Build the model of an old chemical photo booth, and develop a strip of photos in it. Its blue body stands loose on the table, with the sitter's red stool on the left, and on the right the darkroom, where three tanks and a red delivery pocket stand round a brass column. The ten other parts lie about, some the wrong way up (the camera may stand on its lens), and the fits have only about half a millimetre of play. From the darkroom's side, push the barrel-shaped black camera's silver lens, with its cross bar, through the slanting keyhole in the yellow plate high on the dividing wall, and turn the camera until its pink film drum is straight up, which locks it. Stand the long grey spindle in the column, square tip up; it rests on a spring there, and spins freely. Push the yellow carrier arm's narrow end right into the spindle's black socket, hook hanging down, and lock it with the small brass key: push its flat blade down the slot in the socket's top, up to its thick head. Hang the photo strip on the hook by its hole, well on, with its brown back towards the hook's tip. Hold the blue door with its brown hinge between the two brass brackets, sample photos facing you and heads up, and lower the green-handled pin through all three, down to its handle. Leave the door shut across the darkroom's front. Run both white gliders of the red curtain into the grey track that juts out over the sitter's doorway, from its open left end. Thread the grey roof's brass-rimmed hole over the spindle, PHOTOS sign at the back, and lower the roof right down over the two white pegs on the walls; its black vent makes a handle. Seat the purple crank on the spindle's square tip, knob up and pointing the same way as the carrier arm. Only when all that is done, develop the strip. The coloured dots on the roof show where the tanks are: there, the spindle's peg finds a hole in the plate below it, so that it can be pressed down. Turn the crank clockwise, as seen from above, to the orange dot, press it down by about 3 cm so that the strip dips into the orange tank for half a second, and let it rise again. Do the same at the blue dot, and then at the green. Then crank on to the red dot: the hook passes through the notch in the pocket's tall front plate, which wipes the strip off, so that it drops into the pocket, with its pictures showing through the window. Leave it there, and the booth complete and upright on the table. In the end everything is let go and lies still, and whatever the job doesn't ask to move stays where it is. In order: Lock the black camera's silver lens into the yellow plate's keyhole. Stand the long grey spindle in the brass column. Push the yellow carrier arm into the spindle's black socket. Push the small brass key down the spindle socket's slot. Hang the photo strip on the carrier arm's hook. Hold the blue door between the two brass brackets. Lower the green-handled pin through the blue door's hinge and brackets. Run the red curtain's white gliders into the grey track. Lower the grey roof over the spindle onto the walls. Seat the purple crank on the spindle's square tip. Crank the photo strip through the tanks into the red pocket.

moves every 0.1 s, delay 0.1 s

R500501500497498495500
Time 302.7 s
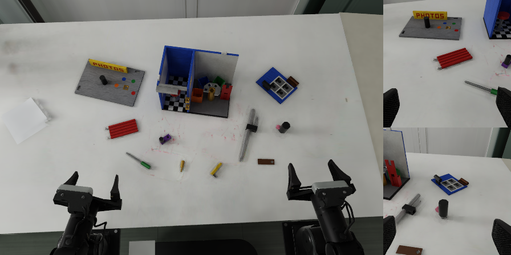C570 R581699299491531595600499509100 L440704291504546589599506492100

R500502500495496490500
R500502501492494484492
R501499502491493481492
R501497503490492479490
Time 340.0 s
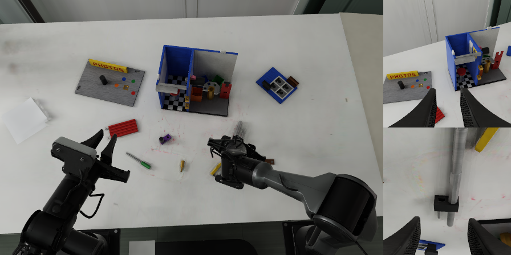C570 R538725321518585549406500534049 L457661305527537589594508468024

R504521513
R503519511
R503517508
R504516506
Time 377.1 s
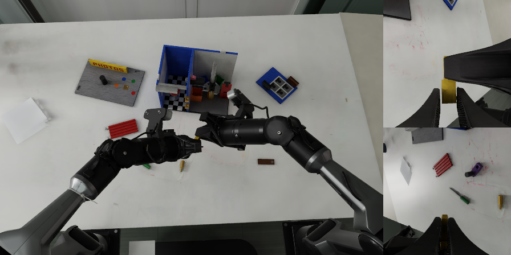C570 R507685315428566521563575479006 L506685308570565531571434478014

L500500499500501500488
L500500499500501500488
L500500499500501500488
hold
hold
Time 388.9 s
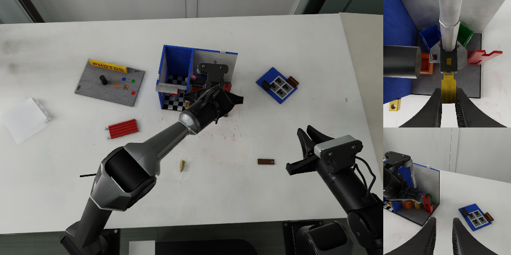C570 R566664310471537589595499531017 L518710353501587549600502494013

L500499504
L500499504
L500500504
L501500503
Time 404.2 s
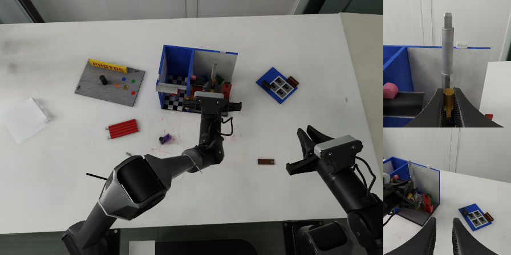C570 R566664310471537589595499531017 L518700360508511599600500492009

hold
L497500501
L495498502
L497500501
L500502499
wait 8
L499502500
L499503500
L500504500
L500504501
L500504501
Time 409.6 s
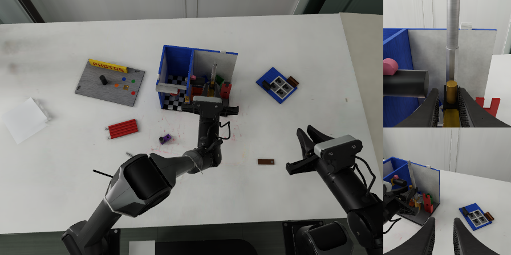C570 R566665310471538588595501531019 L517706360507512599600501493019

R493535512479502499510 L496491488502499498500
R493538512478502499515 L496490485502499498500
R494540512477503498511 L495490482502499497500
R494540510476503498515 L497483486502499496500
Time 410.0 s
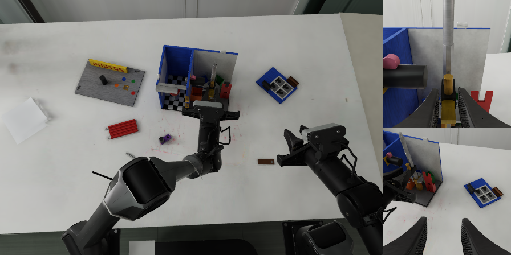C570 R564677314474557578596507527037 L518706356508512599600501492019

R494541508476504499510 L499476491502500494500
R495541505476504498515 L503464494501505492500
R495541502476504498511 L506457495500509490500
R496528500483503499506 L506468496499508492500
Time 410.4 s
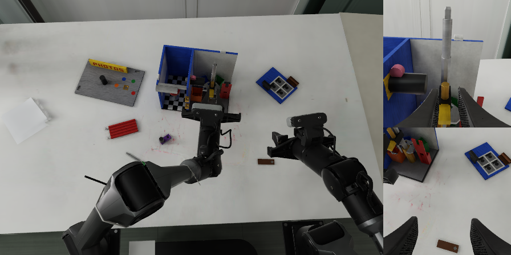C570 R563690316479576562597509521056 L518699352511511599599496489019

R496524499486503499511 L502466498499510493500
R496524498486503499510 L496463501498511494500
R496525498485503498505 L493459502498511493500
R496527496484504498500 L490456500498511493500
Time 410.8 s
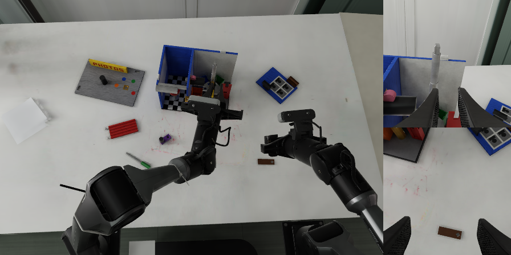C570 R562700316483586548598510515069 L520688351523511597597488478019

R497527495483504498500 L487457496498512495500
R497527495483504498500 L485459494498512496500
R498527493483504497500 L481461491498511497500
R498527492483504497500 L478463487498511499500
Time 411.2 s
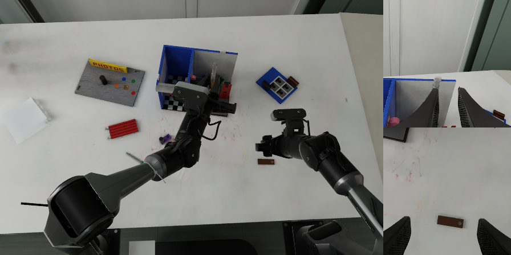C570 R562708315488594533599509509069 L516674350536512593593482467019

R499526491484504497500 L477466485498510500500
R499526491484504496500 L474470482498509501500
R499525490484504496500 L471473480499508502500
R499524490484504496500 L470476479499507503500
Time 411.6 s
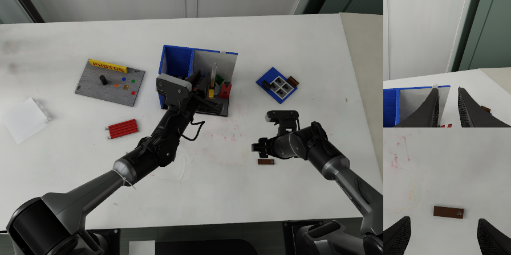C570 R562717313493598518600506503069 L509663345546514588588480457019

R499520490486503496500 L468480477499506505500
R499517491488503497500 L466484476498504506500
R499515492490502497500 L465488475498503506500
R499510493493501498500 L463492474498502507500
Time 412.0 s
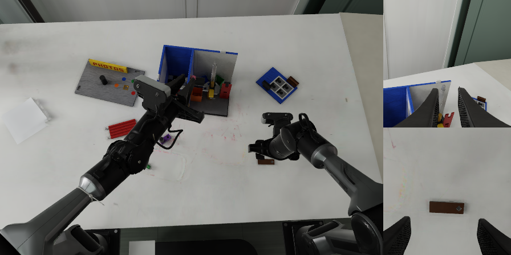C570 R562723311498600506600502499069 L499656337551518584586483452019

R499505495495501498500 L462496474498501508500
R499501496497500499500 L462498474499500509500
R499501497 L462502474499499510500
R499501497 L461504474498497510500
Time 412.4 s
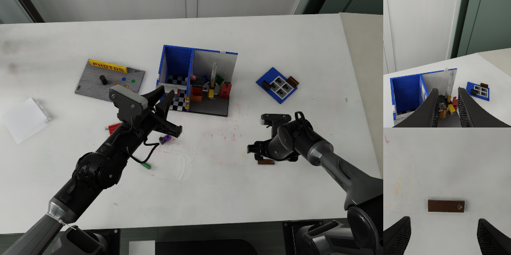C570 R562725310499600503600501498069 L488654328551523583586489450019

R500501497 L461506475498496510500
R500500498 L461509476497494509500
L460511476497493509500
L461513477497493509500
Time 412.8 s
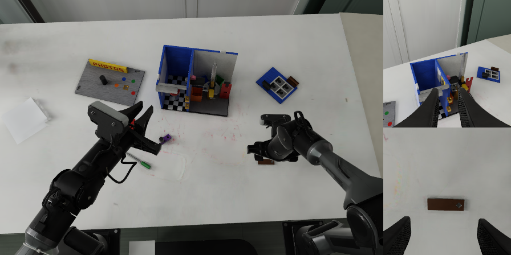C570 R562725309500600501600500498069 L476656319545531584588498453019

L463513479497492508500
L468512482497493507500
L472510485498493506500
L477508488499494504500
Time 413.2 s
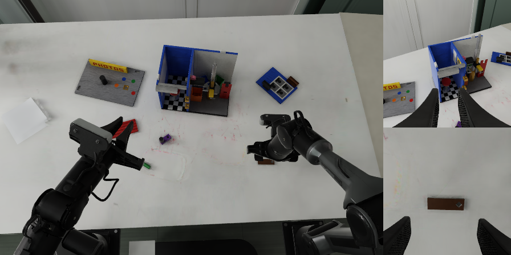C570 R562725309500600501600500498069 L466659311536537585591504459019

L481506491499495503500
L487503495499496502500
L489502495500497501500
L491502495500497501500
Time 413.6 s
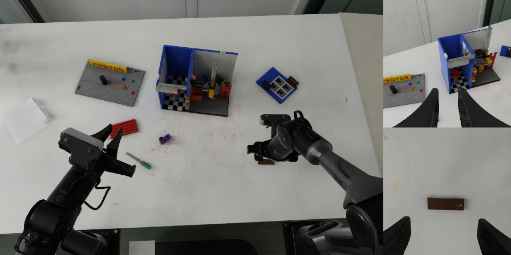C570 R562725309500600501600500498069 L460661308531539587593507463019

L490501494501497501500
L490501494500496500500
L489501495501496500500
L489502495501496500500
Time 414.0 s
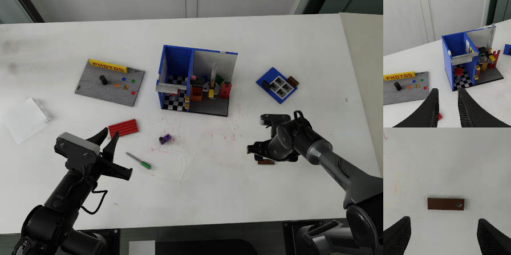C570 R562725309500600501600500498069 L458661306529539588594508466019

L492502497
L495501498
L496500499
L497499499
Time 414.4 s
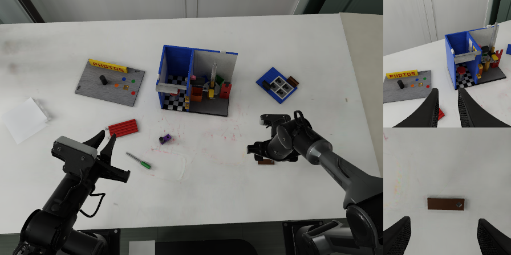C570 R562725309500600501600500498069 L457662305527538588594508467019

L497500500
L498500500
hold
hold
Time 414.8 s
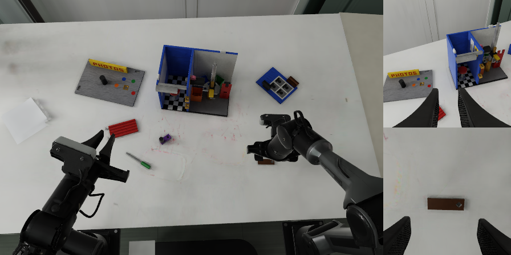C570 R562725309500600501600500498069 L456662305527538589594508468019

R500507501
R500514501
R500519501
R501522501
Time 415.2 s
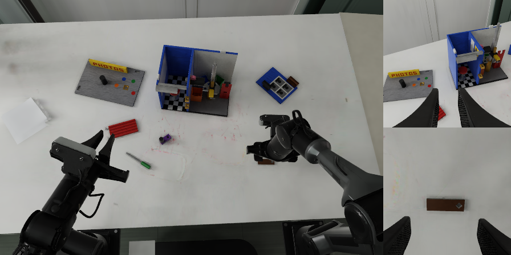C570 R562727309500600500600500498069 L456662305526538589595508468019

R501519500
R501515499
R501512499
R501512499
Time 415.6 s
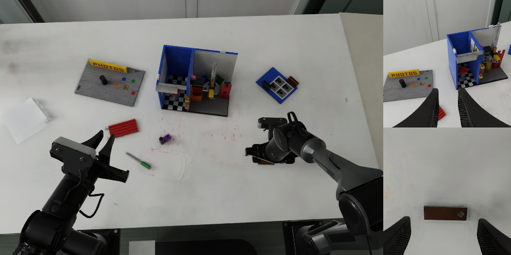C570 R562732309500600500600500498069 L456662305526538589595508468019

R501511499
R501511499
R501511499
R501511499
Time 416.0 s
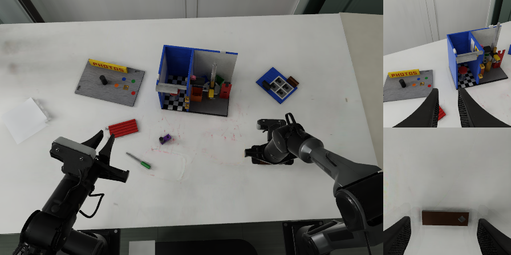C570 R562735309500600500600500498069 L456662305526538589595508468019

R501511498
R501511498
R501509498
R501506498
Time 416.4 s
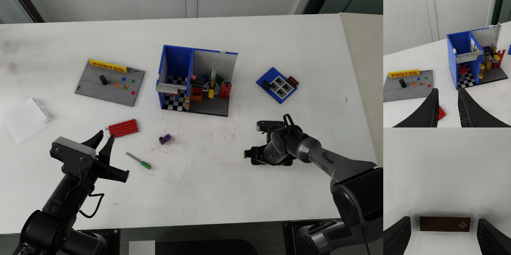C570 R562738309500600500600500498069 L456662305526538589595508468019

R501503498
R501503498
R501503498
R501502499
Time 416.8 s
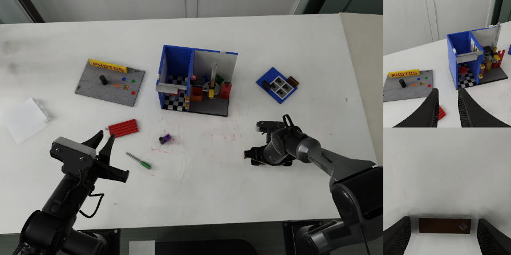C570 R562738309500600500600500498069 L456662305526538589595508468019

R501502499
hold
hold
hold
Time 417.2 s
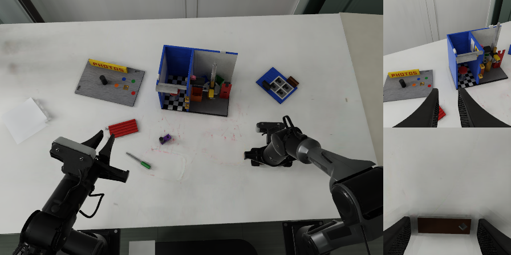C570 R562739309500600500600500498069 L456662305526538589595508468019

hold
R500500500500500500460
R500500500500500500460
R500500500500500500460
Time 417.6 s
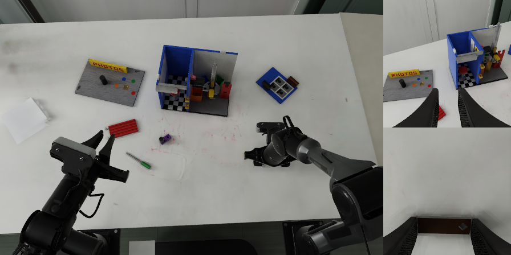C570 R562739309500600501600500498054 L456662305526538589595508468019

R500500500500500500460
R500500500500500500460
R500500500500500500460
R501493498499500500490
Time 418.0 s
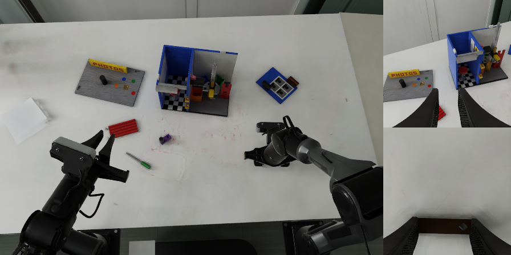C570 R562739309500600501600500498052 L456662305526538589595508468019

R501486495498500499490
R501479498499499499490
R501473502501498499490
R496476511506492500490
R492481517510487500490
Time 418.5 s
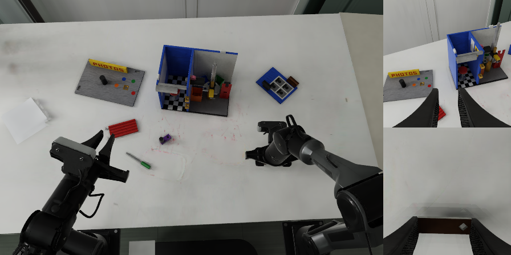C570 R562734308500600500600500499052 L456662305526538589595508468019

R491480518512482499490
R491477518513479498490
R489472520515478498490
R488470521516478499490
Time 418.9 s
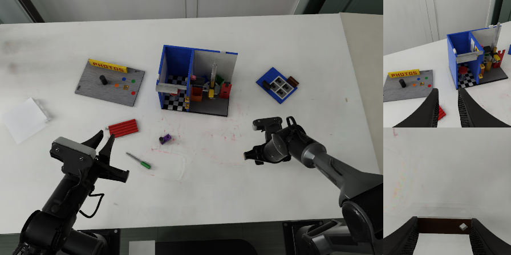C570 R560730311500600509599499517052 L456662305526538589595508468019

R486470521516478499490
R486471521516477499490
R485471520516478498490
R485471519516478498490
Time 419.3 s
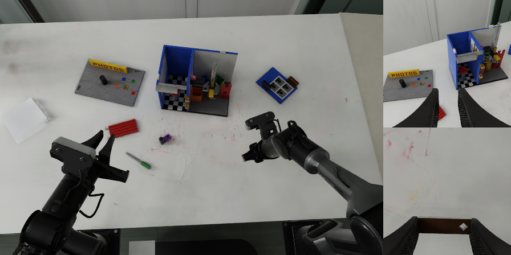C570 R556723316496598522592495539052 L456662305526538589595508468019

R484470518517478497490 L507506501495502499500
R484469517517478497490 L513513502490505499500
R483468516517479497490 L521521503484508499500
R482467515517479498490 L527525503481510499500
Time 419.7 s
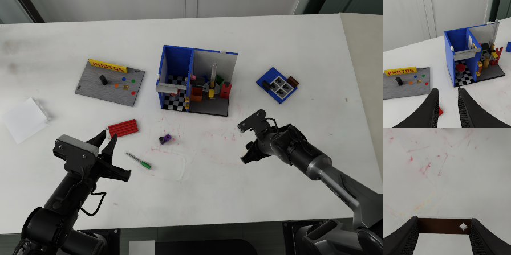C570 R552717319492594534580486558052 L458664306529542586594506466019

R482466514517479497490 L531527502480511498500
R481465513518479497490 L532526502480512498500
R481464512518479497490 L534525500479513497500
R481464511518479497490 L536523499480514496500
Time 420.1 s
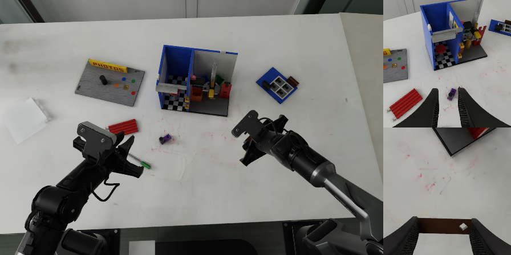C570 R547709322485588545565475572052 L467673308538558572589496455019

R481464510518480497490 L538521497480514495500
R480464508518480496490 L539520497480515494500
R480465507518480496490 L539518497481515492500
R480465506518479495490 L541516496482516491500
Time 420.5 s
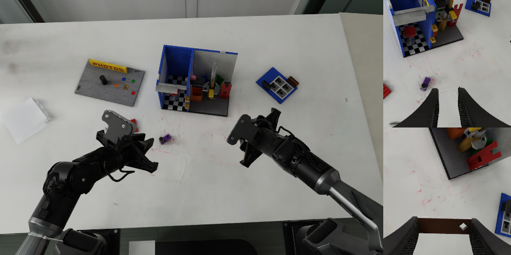C570 R542702323478582553547461579052 L477680309550569552582481446019

R479469504517479495490 L541514496482515489500
R479472503516479494490 L541511497483514487500
R479479502515480493490 L542508498484514485500
R479483501514480492490 L543506499484514484500
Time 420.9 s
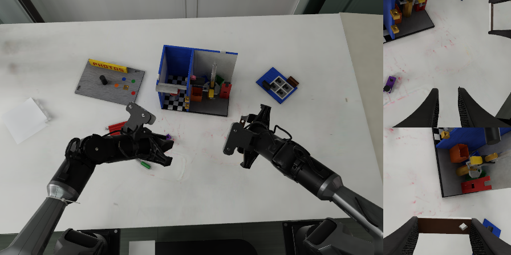C570 R536697324470575558525447581052 L489687310564571530570462440019

R478490500513480491490 L543503502486513482500
R479495499511481490490 L541501504487512481500
R484498499508486492490 L531498503491509485500
R487501499506488493490 L526498504493507487500
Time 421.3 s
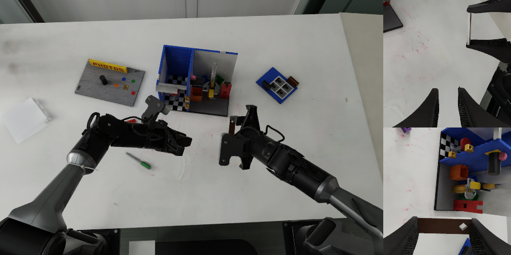C570 R530695323464572560503437577052 L501691313577562513556443440019

R489502499505489494490 L522498504495506488500
R489503498504489494490 L521498504495506488500
R490503498504491495490 L519497503496505489500
R492501499503494497490 L515495501497504491500
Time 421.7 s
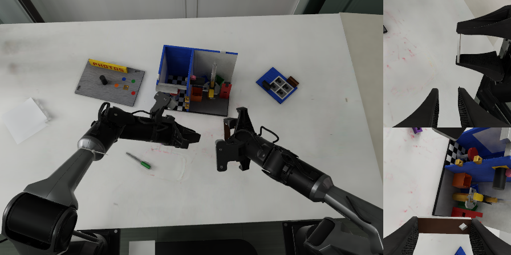C570 R527697322463572559489434574052 L506693316583555507548435442019

R493500499502495498490 L512496500498504493500
R494500499502495498490 L511497499498504494500
R494501499502495498490 L511498499498504494500
R493501498502495498490 L511498500497504494500
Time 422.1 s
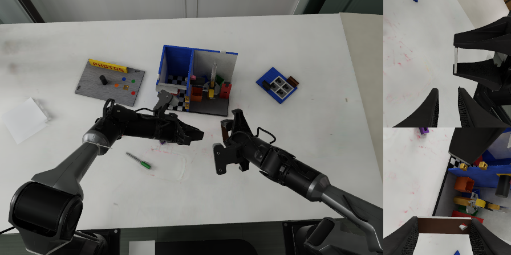C570 R526698322462573558482433572052 L508694318586551506545432442019

R493501498502496498490 L511498500497504494500
R494500498501497499490 L510496499498504494500
R496498500 L508494497499503495500
R497497500 L507493496499503495500
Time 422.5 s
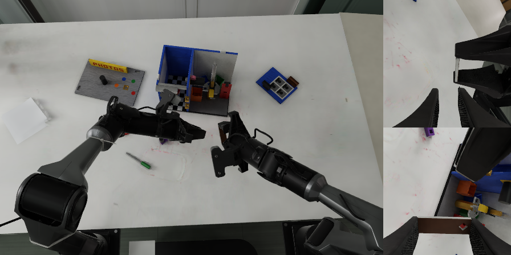C570 R525700321462573557478434571052 L510696319587550504543430443019

R497497501 L506493495499503496500
R497497501 L506493495499503496500
R497497501 L506493495499503496500
R498497501 L505494496499503497500
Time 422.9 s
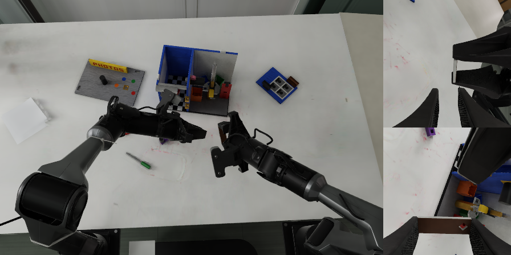C570 R525700321462573556477433571052 L510695319588548503541429443019

R498497500 L503496497
R498497500 L501498499
R499498500
R499498501
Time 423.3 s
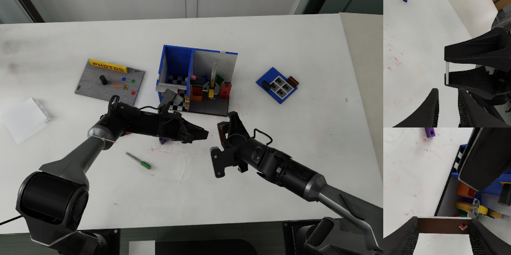C570 R524700321462573556477433571052 L511694318589546501538428442019

R499498501
R500498501
hold
hold
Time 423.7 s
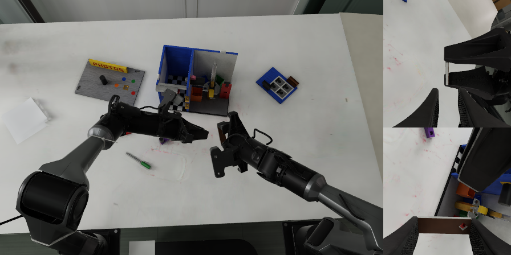C570 R524699321461573556478433571052 L511694318589546501538428442019

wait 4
L508504501
L517508502
L515507502
L513508503
L512507503502499500500
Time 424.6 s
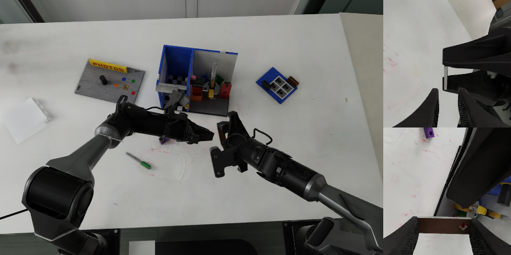C570 R524699321461573557478433571052 L515696318589546499537427443019

L513508503
L513507503
L508505504
L507504504
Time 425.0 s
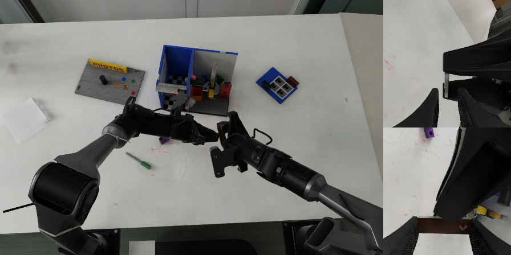C570 R524699321461573557478433571052 L519698318589546499537427443019

L507504503
L508504503
L508505502
L508505502
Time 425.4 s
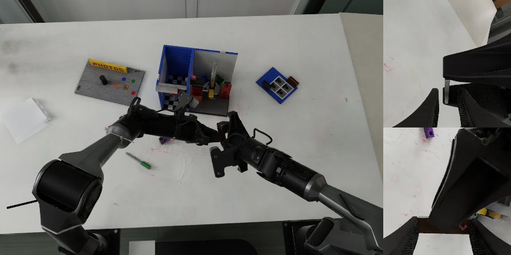C570 R524699321461573557478433571052 L522699318589546499537427443019

L507505502
L505503503
L502502503
L501501503
